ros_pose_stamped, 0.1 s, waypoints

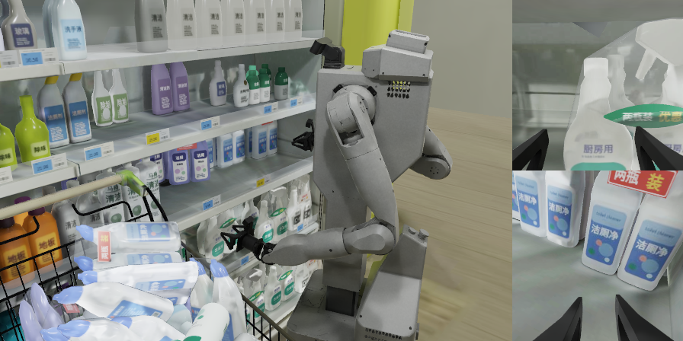R 328 -293 427, 98 1 -18, 5 -98 18, 27. L 448 196 168, 95 -25 16, -25 -97 -1, 71. Camera -272 1676 1031, 35 -87 -34, -93 -38 0
right_pose: {position: {x: 0.3284, y: -0.2933, z: 0.4273}, orientation: {x: 0.763, y: 0.077, z: 0.639, w: 0.055}}
right_gripper: {position: 0.0267}
left_pose: {position: {x: 0.4477, y: 0.1961, z: 0.1685}, orientation: {x: 0.643, y: -0.086, z: 0.755, w: 0.095}}
left_gripper: {position: 0.0708}

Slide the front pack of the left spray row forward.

right_pose: {position: {x: 0.3284, y: -0.2931, z: 0.4273}, orientation: {x: 0.767, y: 0.078, z: 0.635, w: 0.059}}
right_gripper: {position: 0.0263}
left_pose: {position: {x: 0.4965, y: 0.1821, z: 0.1823}, orientation: {x: 0.609, y: -0.081, z: 0.783, w: 0.099}}
left_gripper: {position: 0.0719}
